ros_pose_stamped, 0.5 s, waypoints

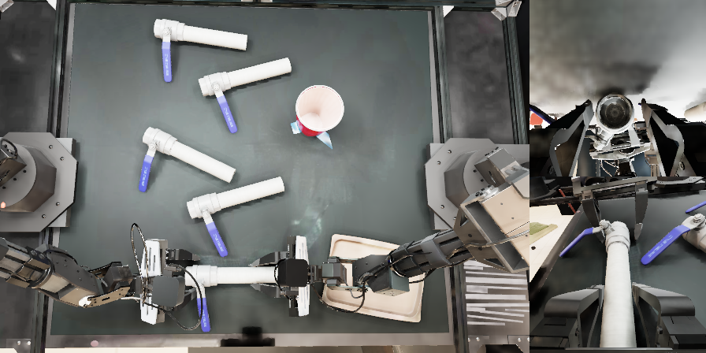R -190 -5 20, -5 89 -46, 100 1 -9, 32. L -188 119 17, 5 -75 -66, 100 0 7, 54. Camera -116 6 863, 15 -3 -99, 0 -100 4
right_pose: {position: {x: -0.1897, y: -0.0054, z: 0.0200}, orientation: {x: -0.616, y: -0.592, z: -0.337, w: 0.396}}
right_gripper: {position: 0.0320}
left_pose: {position: {x: -0.1881, y: 0.1189, z: 0.0167}, orientation: {x: 0.653, y: 0.635, z: -0.267, w: 0.315}}
left_gripper: {position: 0.0539}

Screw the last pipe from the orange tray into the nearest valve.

right_pose: {position: {x: -0.1902, y: -0.0044, z: 0.0194}, orientation: {x: -0.616, y: -0.592, z: -0.336, w: 0.396}}
right_gripper: {position: 0.0516}
left_pose: {position: {x: -0.1883, y: 0.1190, z: 0.0187}, orientation: {x: 0.653, y: 0.634, z: -0.270, w: 0.315}}
left_gripper: {position: 0.0545}
